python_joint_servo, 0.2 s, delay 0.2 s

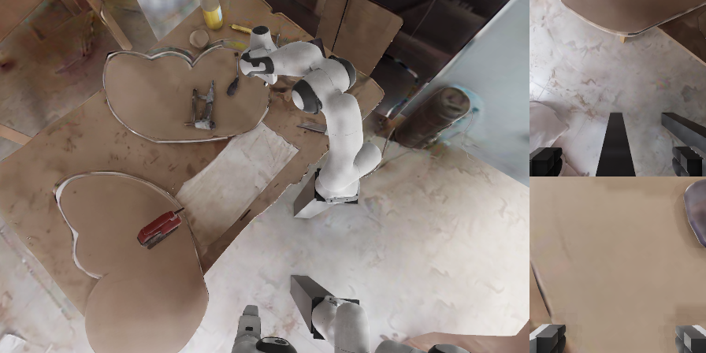R joints -54 36 0 -100 9 130 -72, 393 -817 110, 4 14 -99, 84 -54 -5, 77. L joints 0 -38 0 -158 -1 120 45, 331 302 305, -1 -1 -100, 0 -100 1, 78. Camera 304 2 1289, 2 -25 -97, -100 -7 0
right.servo_j([-0.934, 0.626, -0.002, -1.745, 0.152, 2.271, -1.260])
right.gripper.move(0.077)
left.servo_j([0.004, -0.655, -0.005, -2.755, -0.016, 2.087, 0.788])
left.gripper.move(0.078)

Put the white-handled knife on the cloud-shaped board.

right.servo_j([-1.142, 0.442, -0.010, -2.139, 0.117, 2.515, -1.112])
right.gripper.move(0.078)
